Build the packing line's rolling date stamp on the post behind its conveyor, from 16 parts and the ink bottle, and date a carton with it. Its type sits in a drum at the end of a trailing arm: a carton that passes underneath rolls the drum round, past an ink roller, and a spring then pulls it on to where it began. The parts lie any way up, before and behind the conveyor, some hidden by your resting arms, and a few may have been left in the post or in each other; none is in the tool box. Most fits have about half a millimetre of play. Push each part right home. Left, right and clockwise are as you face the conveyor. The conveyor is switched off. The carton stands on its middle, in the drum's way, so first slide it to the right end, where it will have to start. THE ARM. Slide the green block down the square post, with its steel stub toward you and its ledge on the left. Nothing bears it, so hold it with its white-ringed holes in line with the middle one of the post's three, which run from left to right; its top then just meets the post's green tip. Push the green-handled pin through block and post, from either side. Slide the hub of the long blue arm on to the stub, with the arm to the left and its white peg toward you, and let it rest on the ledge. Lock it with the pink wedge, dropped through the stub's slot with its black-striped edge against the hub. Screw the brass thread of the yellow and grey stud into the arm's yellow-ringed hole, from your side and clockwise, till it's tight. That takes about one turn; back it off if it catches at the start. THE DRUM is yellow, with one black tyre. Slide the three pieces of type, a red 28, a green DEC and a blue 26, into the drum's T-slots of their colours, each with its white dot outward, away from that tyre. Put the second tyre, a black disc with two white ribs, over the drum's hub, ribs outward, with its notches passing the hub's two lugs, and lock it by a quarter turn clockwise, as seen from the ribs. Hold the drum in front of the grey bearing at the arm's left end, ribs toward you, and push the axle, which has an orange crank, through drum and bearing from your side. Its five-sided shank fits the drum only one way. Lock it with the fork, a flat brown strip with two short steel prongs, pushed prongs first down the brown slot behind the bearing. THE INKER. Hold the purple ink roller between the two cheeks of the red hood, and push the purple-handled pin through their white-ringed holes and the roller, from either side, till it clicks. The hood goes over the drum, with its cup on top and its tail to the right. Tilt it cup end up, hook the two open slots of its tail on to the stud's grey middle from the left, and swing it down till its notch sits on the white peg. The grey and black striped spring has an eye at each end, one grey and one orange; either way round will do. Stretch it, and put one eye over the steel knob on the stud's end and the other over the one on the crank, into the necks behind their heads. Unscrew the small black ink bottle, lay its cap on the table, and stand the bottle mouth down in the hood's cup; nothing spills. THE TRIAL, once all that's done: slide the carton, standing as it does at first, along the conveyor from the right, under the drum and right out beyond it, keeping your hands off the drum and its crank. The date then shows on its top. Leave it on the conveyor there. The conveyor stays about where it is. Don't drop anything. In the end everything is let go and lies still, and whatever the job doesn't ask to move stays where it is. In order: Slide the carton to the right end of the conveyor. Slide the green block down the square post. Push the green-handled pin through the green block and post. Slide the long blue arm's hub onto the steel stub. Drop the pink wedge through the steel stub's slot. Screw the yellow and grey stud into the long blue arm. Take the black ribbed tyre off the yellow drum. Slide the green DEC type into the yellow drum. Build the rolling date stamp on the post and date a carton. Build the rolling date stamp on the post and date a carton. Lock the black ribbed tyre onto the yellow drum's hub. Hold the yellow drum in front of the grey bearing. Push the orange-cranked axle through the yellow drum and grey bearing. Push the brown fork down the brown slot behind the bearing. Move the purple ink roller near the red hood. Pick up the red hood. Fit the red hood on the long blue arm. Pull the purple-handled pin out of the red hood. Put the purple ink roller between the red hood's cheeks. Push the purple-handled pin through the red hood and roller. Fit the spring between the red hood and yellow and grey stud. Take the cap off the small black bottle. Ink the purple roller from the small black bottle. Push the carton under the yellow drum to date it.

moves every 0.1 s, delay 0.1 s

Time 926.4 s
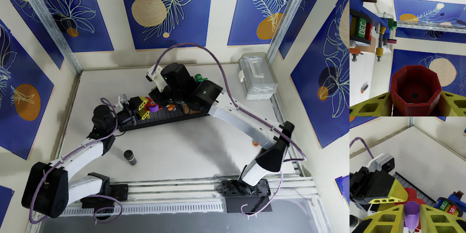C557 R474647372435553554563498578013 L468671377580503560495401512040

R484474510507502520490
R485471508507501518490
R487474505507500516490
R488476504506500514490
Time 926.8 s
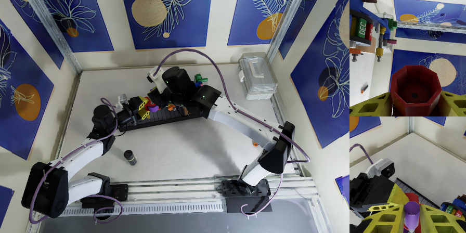C557 R473648373432549555564502577013 L468671377580503560495401512040

R488479504506500514490
R487481503506500513490
R487480504505500512490
R487478504505500512490
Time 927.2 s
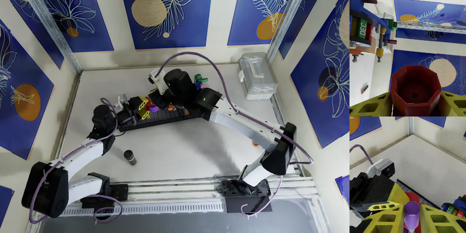C557 R473649373432547556564503577013 L468671377580503560495401512040

R487476504505500512490
R487476504505500512490
R487476504505500512490
R487476504505500512490
R488476505506500511490
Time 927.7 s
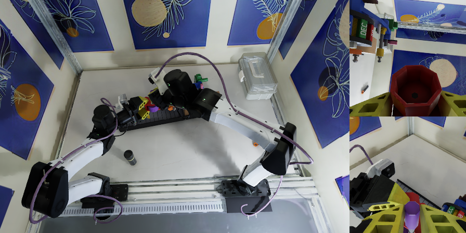C557 R473649373431547556565504576013 L468671377580503561495401512040

R489477505506500510490
R490479505506499509490 L501499498
R492484503504499507490 L501499498
R494490502503499504490 L501499498
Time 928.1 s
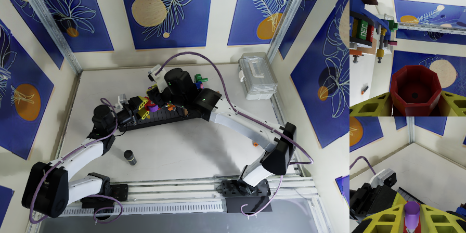C557 R471645374429540558565506576013 L468671377579503561495401512040

R496496500 L501499498
R498500500
R499502499
R499504499
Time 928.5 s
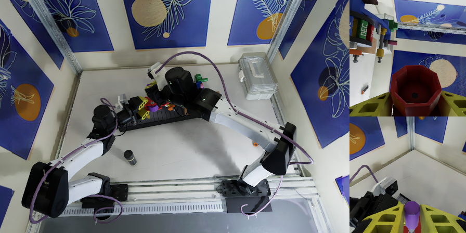C557 R471643375427536559564506576013 L468671377579503561495401512040

R499504499
R499504499
R499503499
R500504499
R500503499
R500503500
R500503500
R500503500
R500503500
R500503500
R500503500
R500506500
R501509499
R501509499
R500508499
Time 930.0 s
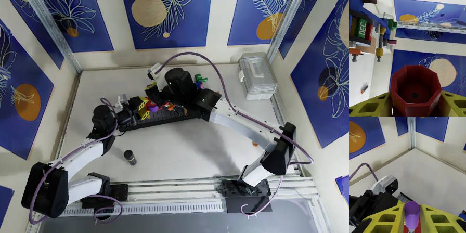C557 R471645375427537558564506577014 L468671377580503560495401512040

R500503499
R500501499
R500496499503500502490
R501494499503500502490
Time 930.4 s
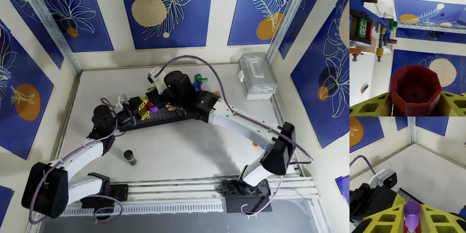C557 R470649375428540557564506577014 L468671376580503560495401512040

R501492499503500503490
R501491499503500503490
R501489499503500503490
R501487500503500503490
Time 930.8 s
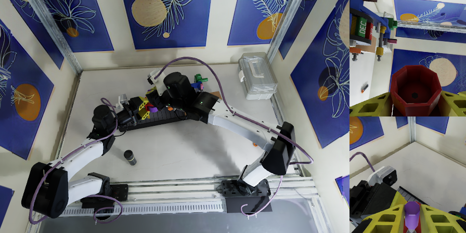C557 R470650374428540557564506577014 L468671376580503560495401512040

R501487500503500503490
R501487500503500503490
R501488500503501503490
R501489500502501503490
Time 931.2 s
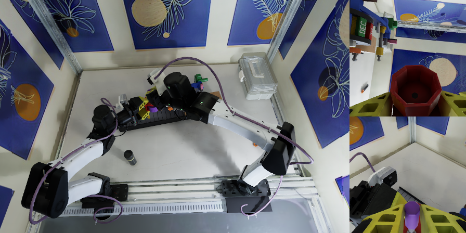C557 R470649374428539557564505577014 L468671376580503560495401512040

R501493500
hold
R501503501
R501504500
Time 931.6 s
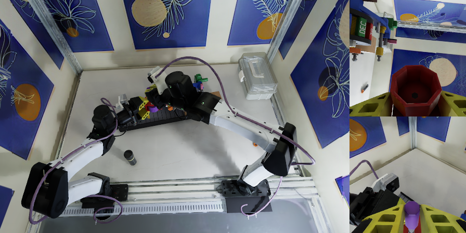C557 R470646374426536558563505577014 L468671376580503560495401512040

R501504501
R501503501
R501503500
R501503500
R501503500
R501503501
R501503500
R501503500
R501502501
hold
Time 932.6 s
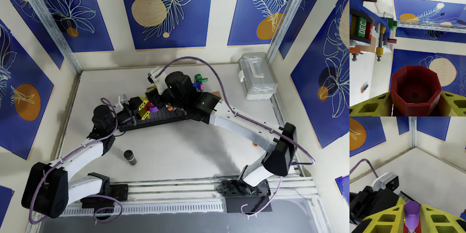C557 R470647374427536557563505577014 L468671376580503560495401512040

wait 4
R500500501
R500501501
R500502501
R500503500
R500505500
R500506500
R500507500
R500507500
R500506500
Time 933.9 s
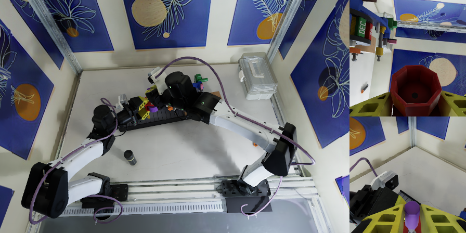C557 R470647374427537558564505577014 L468671376580503560495401512040

R500505500
R500505500
R500504500
hold
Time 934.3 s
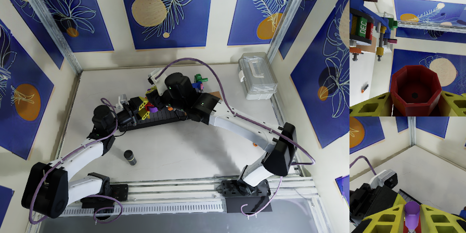C557 R471649374428538558564505577014 L468671376580503560495401512040

R499498499
R499495499
R499494499
R500495499
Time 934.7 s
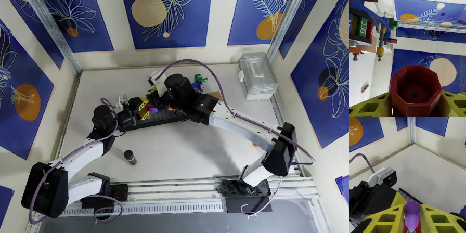C557 R471650374428538558564505577014 L468671376580503560495401512040

R499495499
R499496499
R499498499
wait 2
R500501499500499500506
R500504499
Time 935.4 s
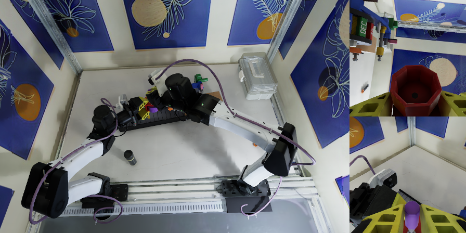C557 R471649374428537558564505577014 L468671376580503560495401512040

R501507499
R501510499
R501512499
R500513500
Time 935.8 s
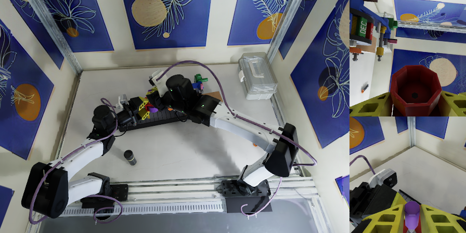C557 R471650374427536558564505577014 L468671376580503560495401512040

R500511500
R500508500
R500506500
R500506500
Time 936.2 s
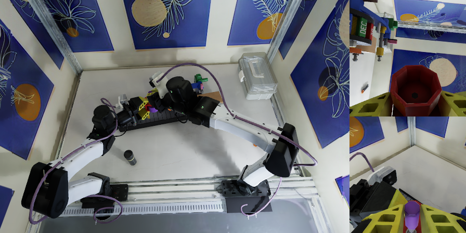C557 R471651374427536558564505577014 L468671376580503560495401512040

R500506500
R500506500
R500505500
R500505500
R500503500
R500503500
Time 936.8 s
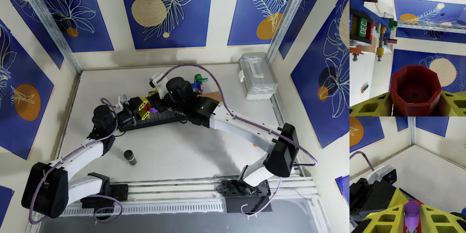C557 R471652374427536558564505577014 L468671376580503560495401512040

R500502500
R500502500
R500502499
R500502499
R500502499
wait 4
R500505499500500500508 L500499501500500500508
R500508498
R500511499
R501509499
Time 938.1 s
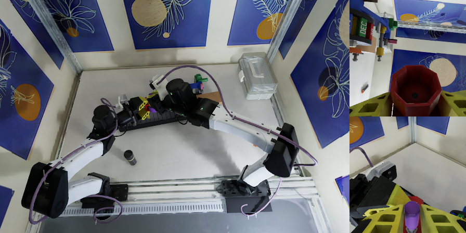C557 R471655374427538557564505577014 L468671376580503560495401512040

R501507499
R501508499
R502513499499501499500 L500494500502500500500
R503516498498501497500 L500489501504499499500
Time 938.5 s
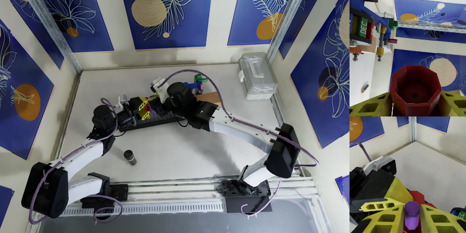C557 R471658373427537557563506577014 L468671376580503560495401512040

R504519497496501495500 L498483501506499498500
R505526496495500492500 L497478502508498497500
R505532495493500489500 L497473501510499496500
R506539494492500488500 L498468501511499496500
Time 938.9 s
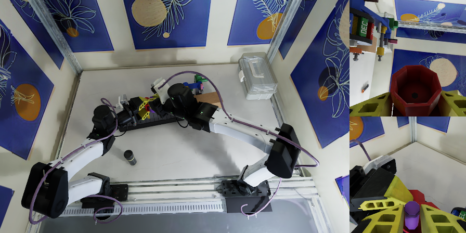C557 R471659373427536557563506577014 L468671376580503560495401512040

R508545493490500486500 L498463500513499495500
R509552492489500484500 L498458500515499494500
R509552492489500484500 L498459500515499494500
R509551492489500484500 L498459500515499494500
R509551492489500484500 L498459500515499494500
R509551492489500484500 L498459500515499494500
R509551492489500484500 L498459500515499494500
R509551492489500484500 L498459500515499495500
R507544494491500486500 L498468500512499496500
R505537495492500488500 L498479499508499497500
R504534497493501489500 L499489498505500498500
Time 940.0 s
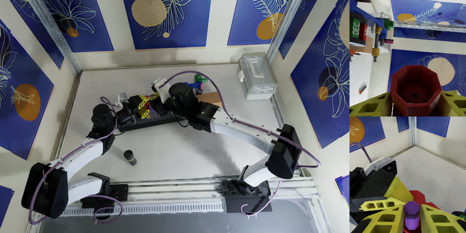C557 R471656373426533558563505577014 L468669377580501560494401510040

R504532498493501490500 L500496498503500499500
R504529499494501491500 L501499498502500500500
R504529500494501491500 L501499498
R503525500494501492500 L501502498501500500500
R503522500495501493500 L500505498500500500500
R502519500496501494500 L500507498499500501500
R501516501496501495500 L500509498
R501514501497501496500 L501511498497500501500
R501512502497501496500 L500513498497500502500
R501512501497501496500 L500513498497500502500
R500512501497501496500 L500513498497500502500
R500512501497501496500 L501513498497500502500
R501512501497501496500 L500513498497500502500
R501512502497501496500 L500513498497500502500
R501512501497501496500 L500513499497500502500
R500512501497501496500 L500513498497500502500
R500512501497501496500 L500513499497500501500
R501511501497501497500 L500512499497500501500
R501511502498501497500 L500512499497500501500
R501511501498501497500 L500512499497500501500
R500510501498501497500 L500511499497500501500
R500508501498501498500 L500509499
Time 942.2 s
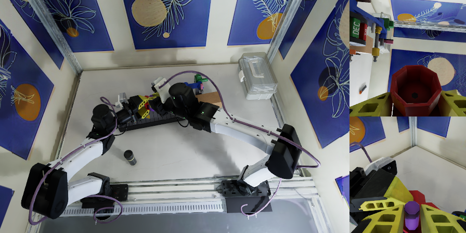C557 R471657373426534558563505578014 L468669376580502560494401510040

R501504501 L500505500
R501502501 L500503500
L500502500
L500502500
L500502500
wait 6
R501500501500501499520
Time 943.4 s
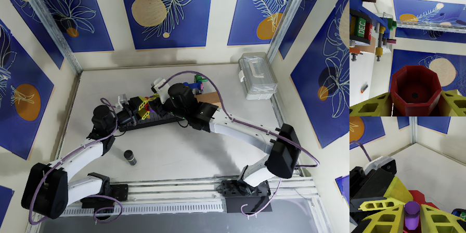C557 R471658373426535557563506577014 L468671376580503560495401511040

R501500501500501499520
R499495501502500501512 L501502500
R498485502504500505500
R498485502504500505500
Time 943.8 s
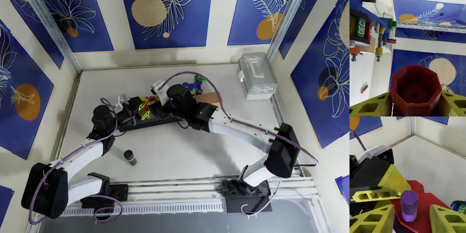C557 R472662373428541557564505577033 L468671376580503560495401511040

R498485501504500505500
R502483495503499505500
R506481491503499505500
R508481490503499505500
R511480488503499504500
R512483486502499503500
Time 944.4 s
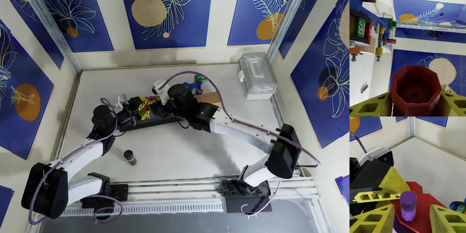C557 R473660373428539558564505577033 L468671376580503560495401511040

R511488486
R511493486
R510496486
R510497486
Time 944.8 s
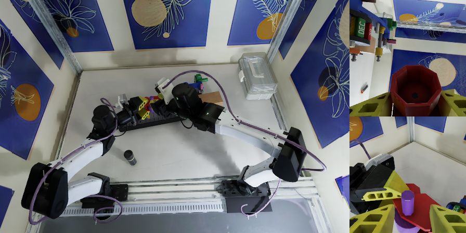C557 R476656371428537558564505576033 L468671376580503560495401511040

R510495486
R508495487
R506496489
R504498491
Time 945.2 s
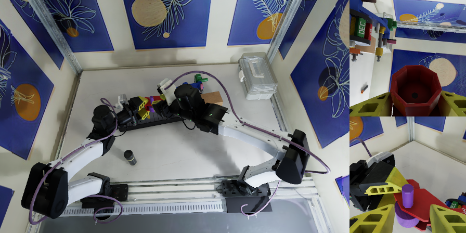C557 R477655369428537558564505576033 L468671376580503560495401511040

R503499492
R503499492
R503498492
R502497493
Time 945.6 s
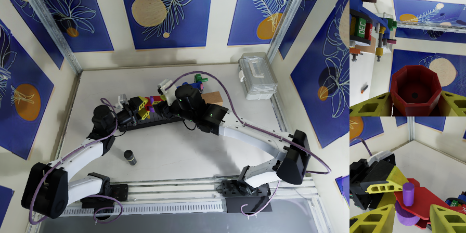C557 R478656369428537558564505577033 L468671376580503560495401511040

R501496495
R501498498
hold
hold
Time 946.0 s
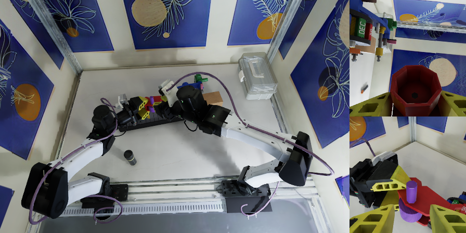C557 R479655367427536558563505577033 L468671376580503560495401511040

hold
hold
hold
R511509498500503500517
R523517495500507500517
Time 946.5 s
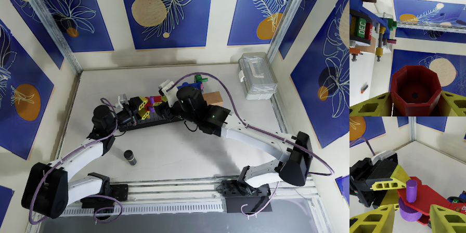C557 R479655367427537558564505577037 L468671376580503560495401511040

R526517495500508500509
R527512502502511502500 L502500503503502504500
R527512507503513503500 L504499506506505507500
R530519510502515502500 L506498508510507510500
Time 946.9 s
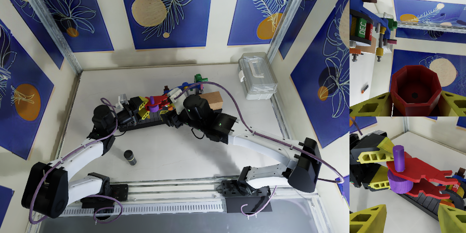C557 R487664365432541561569505573050 L468671377580504560496401511040

R531522515502517501500 L509497506512510511500
R530519519503518502500 L509497504513511512500
R530519521504519503500 L509499503513511513500
R531519524505520503500 L509499503514511513500
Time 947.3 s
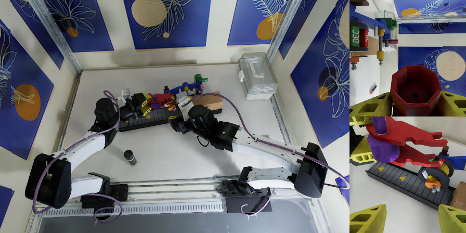C557 R496675365442544569577503563050 L471670380583506555506400503040

R531518525505520503500 L509501502513512513500
R530516526506520503500 L508502503513511513500
R528516529506521503500 L509502502513512514500
R526518531506521503500 L510502502513512514500
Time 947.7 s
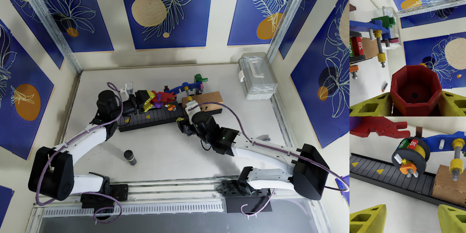C557 R506686370455545578587500550050 L474669383587510548517402490040

R523519532506521503500 L510503501512512514500
R518522537505520502500 L511504502513513514500
R513521541505520501500 L511505502513515515500
R508512535505516502500 L509506501511513513500
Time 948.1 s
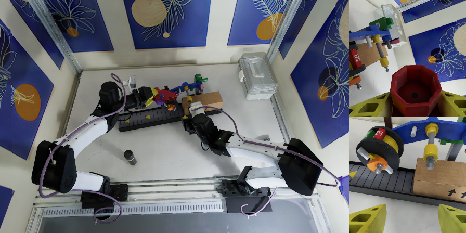C557 R512695378470544585594498534050 L477668386589516542528407476040

R505501524506511503500 L509506500512514514500
R502489516506507505500 L510506499513515515500
R502487513506505504500 L513505501514517516500
R502492511504505502500 L515505501515518517500
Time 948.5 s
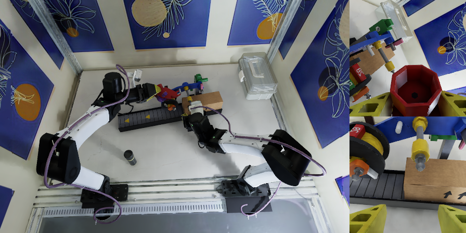C557 R513699383477542588596498526050 L479667390590523537538416461040

R503493510503504502500 L515507498515519518500
R503494509503504501500 L515509497514519518500
R502495508502503501500 L514510496514519518500
R500496506 L513511497513518518500
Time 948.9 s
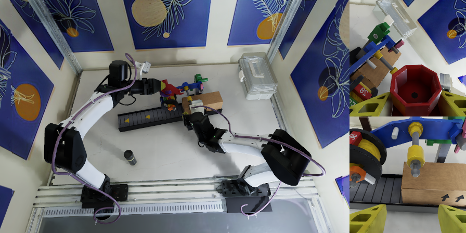C557 R513698384479540589597499524050 L484665395590533529544431442040

R499496504 L512512498513518519500
R498495503 L510512499513517519500
R498497501 L509513500513516520500
L508514499513516520500
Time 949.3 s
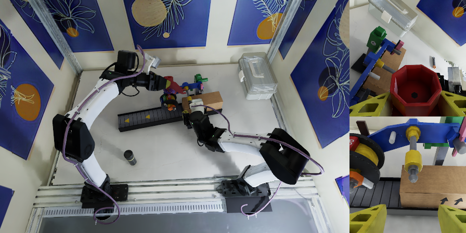C557 R513697385480539590597499523050 L489663398587543522543450425040

L508515498512516520500
L508516498512516521500
L507516497511516521500
L506517497511516521500
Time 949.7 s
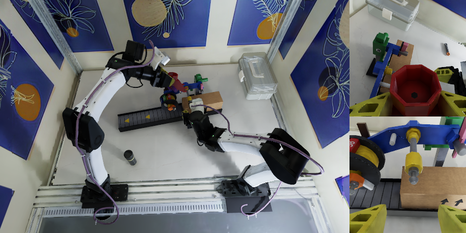C557 R513697385480539590597499522050 L493662402582555519539472412040

L505518496511516521500
L504519496510516521500
L504524495508514520500
L503528494505512517500
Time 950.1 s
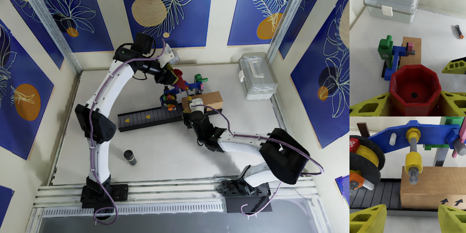C557 R513697385480539590597499522050 L497661405574564520530495405040

L500530492501509515500
L499528493499507511500
L499524494497505507500
L499522493496503505500
